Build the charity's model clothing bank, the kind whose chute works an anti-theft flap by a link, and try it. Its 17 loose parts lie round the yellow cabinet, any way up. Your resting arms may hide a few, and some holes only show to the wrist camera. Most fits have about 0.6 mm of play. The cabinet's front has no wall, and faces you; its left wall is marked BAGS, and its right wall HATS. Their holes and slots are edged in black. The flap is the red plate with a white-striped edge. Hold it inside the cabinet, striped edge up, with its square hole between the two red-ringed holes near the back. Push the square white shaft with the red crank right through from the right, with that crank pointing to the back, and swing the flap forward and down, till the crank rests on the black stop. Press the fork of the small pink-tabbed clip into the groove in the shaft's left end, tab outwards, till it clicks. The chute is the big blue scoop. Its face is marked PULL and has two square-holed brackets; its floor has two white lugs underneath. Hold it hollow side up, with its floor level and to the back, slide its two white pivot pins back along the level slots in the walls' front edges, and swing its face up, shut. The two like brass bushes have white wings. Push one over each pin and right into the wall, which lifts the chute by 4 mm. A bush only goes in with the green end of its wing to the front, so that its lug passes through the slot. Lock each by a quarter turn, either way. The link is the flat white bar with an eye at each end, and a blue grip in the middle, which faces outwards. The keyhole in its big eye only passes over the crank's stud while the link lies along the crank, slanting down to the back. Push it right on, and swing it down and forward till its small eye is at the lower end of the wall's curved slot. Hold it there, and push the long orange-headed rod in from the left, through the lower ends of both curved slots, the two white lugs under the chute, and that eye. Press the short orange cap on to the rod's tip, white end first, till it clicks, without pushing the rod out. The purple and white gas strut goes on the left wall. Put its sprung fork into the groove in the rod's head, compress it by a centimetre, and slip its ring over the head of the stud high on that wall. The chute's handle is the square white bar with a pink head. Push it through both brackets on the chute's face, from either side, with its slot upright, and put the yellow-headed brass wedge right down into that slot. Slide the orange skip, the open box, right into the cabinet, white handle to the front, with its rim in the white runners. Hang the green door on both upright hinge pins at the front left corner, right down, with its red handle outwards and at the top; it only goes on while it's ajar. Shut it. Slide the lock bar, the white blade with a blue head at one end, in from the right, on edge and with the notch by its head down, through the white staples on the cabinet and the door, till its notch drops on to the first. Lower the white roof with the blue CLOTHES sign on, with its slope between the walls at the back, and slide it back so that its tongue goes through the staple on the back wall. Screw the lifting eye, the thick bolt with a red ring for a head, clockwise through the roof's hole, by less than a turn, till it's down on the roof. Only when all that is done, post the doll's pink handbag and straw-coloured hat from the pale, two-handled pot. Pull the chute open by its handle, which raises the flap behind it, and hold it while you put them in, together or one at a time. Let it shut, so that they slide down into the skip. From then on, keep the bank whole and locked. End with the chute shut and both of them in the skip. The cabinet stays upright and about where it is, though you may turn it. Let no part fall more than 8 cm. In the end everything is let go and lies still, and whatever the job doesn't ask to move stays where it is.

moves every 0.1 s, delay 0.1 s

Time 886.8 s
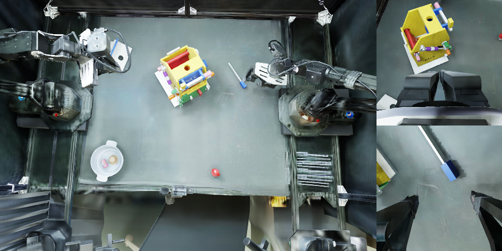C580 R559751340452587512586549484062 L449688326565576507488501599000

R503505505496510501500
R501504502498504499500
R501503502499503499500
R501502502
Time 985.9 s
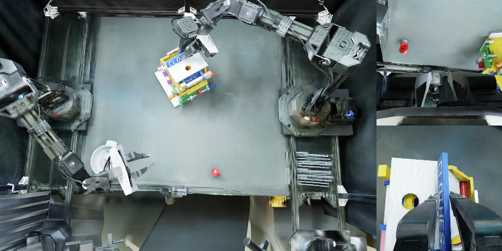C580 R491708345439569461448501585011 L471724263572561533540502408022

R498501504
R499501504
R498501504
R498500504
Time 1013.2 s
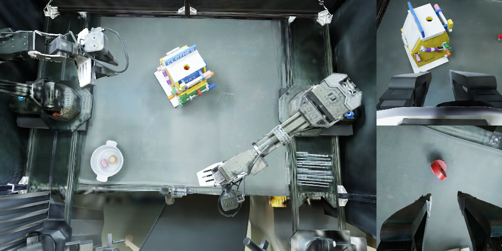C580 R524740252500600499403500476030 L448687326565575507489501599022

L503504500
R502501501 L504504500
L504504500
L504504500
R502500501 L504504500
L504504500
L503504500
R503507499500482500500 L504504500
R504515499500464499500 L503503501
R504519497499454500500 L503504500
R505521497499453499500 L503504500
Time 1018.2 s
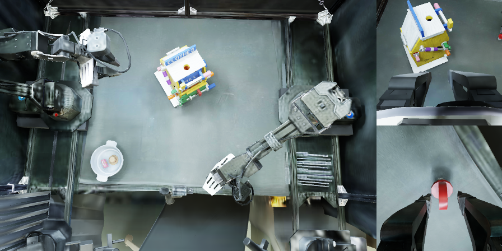C580 R526758251502600499435500424030 L449688326565576506488502599022

R501503502
R501503502
R500502502
R501503502
R501503502
R501503502
R501503503
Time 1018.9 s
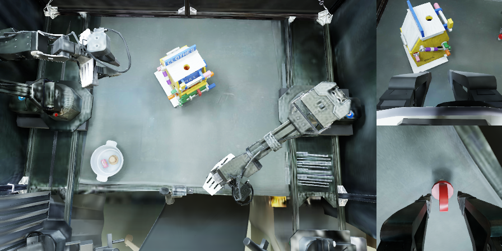C580 R526759251502600499434500425030 L449688326565576506488502599022

R500502502
R501502502
R500502502
R500502502
R500501502
R501502502
R500502502
R500502503
hold
R500501502
R501502502
hold
R500501502
hold
R500500502500501499470
R500500502500500499470
R500501502500501499484
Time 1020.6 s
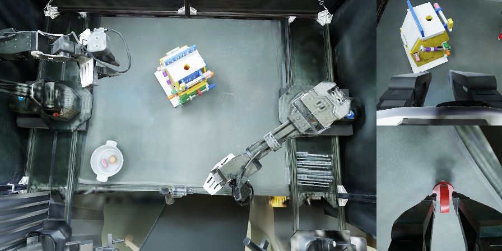C580 R527759251503600499434501425013 L449688326565576506488502599022

R499500502500501500492
R499500502500500500492
R498500503500500500492
R499500502
R499500502
R498500503
R499500502
R499500502
R499500502
R499500503
R499500502
R499500502
R500501502
R499500502
R499500502
R498499502
hold
R500494501
R501489501
R500477500
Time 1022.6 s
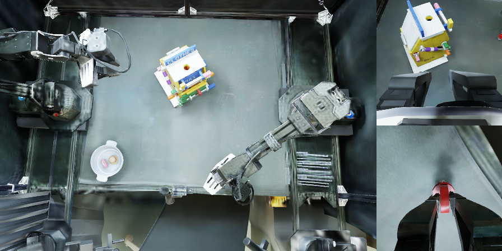C580 R527759252504600499434502425010 L449688326565576506488502599022

R496467499499501501492
R487458500498508504492
R480452502497515506492
R471449507495525507492
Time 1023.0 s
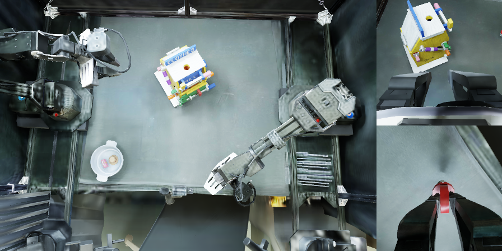C580 R527750252504600500430503428010 L449688326565576506488502599022

R464447512494531508492
R462447518494536507492
R464448521494538506492
R467450523494539506492
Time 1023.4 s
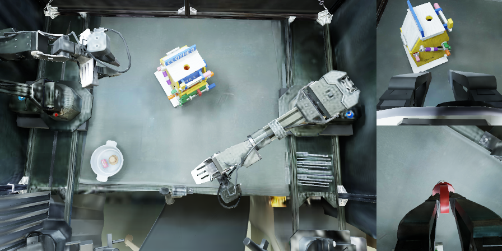C580 R517736257497600495408496461010 L449688326565576506488502599022

R469452524495539506492
R472455526495539505492
R473456528495539505492
R475457530494539505492
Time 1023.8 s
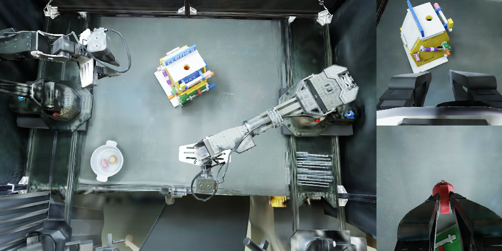C580 R507723265492599493401492509010 L449688326565576506488502599022

R477458532494539504492
R480460533494539503492
R482461533495539503492
R484465533495539503492
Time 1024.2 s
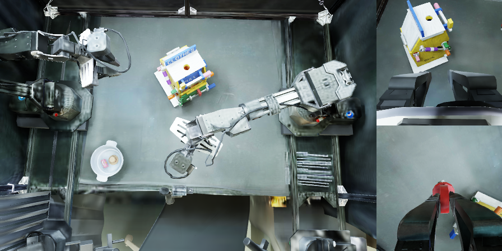C580 R501712277487599493417493556010 L449688326565576506488502599022

R485467534495539503492
R486471536495539502492
R487472536495539502492
R488475536495539501492
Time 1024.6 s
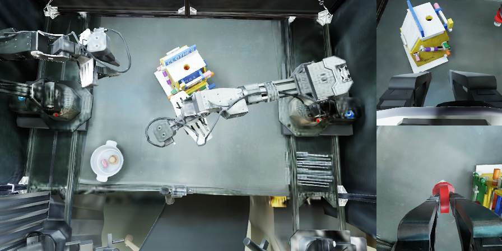C580 R497703288484599495454497589010 L449688326565576506488502599022

R490475536495539501492
R492478537495539501492
R494480537496539500492
R494481538496539500492
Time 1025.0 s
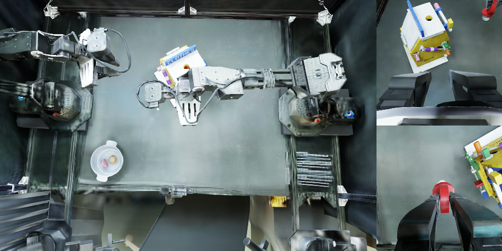C580 R495697300483599497502504600010 L449688326565576506488502599022

R496482537496539500492
R497484538496539500492
R498486539497539500492
R498489538497539499492
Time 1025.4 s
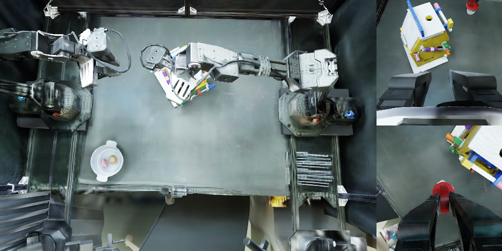C580 R495693313485599499549508587010 L449688326565576506488502599022

R500490538497539498492
R501494539497540497492
R502495539498539498492
R503500538498538497492
